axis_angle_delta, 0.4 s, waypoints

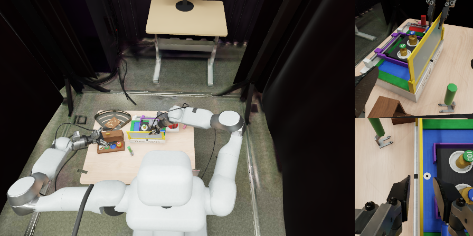R 475 154 169, 0 57 -82, 100 1 1, 29. L 416 366 237, 44 -79 -42, -88 -48 0, 100. Camera -104 -27 1366, 51 0 -86, 3 -100 2

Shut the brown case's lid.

right position: 0.1 -1.7 3.8; rotation: -0.83 0.56 -0.07 0.2; gripper: 3.3
left position: 0.0 0.0 0.0; gripper: 10.0
